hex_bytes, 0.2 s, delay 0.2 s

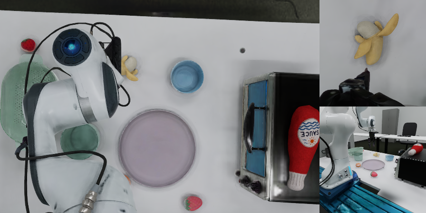R -144 904 134, 0 100 0, 0 0 -100, 84. Camera 1039, 3 100 4, 100 -3 0

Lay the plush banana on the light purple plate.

8C17259118088027C2000
